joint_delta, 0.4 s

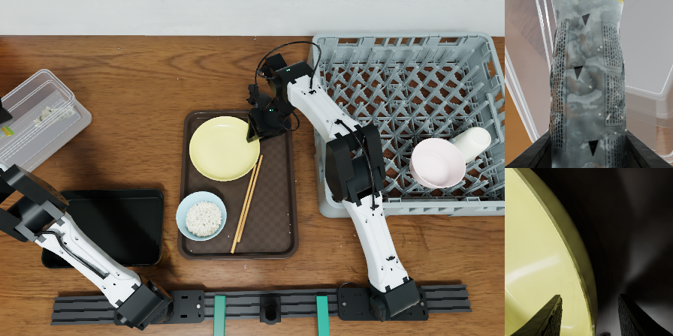R joints 25 150 131 -72 -32 2, 420 29 28, -22 47 -85, 30 -80 -52, 35. L joints 45 146 145 -67 -15 89, 370 696 130, 9 45 -89, -63 -67 -40, 35. Camera 9 46 907, 35 -1 -94, -1 -100 0

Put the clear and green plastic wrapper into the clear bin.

R499496495510502505490 L504531497501508506494
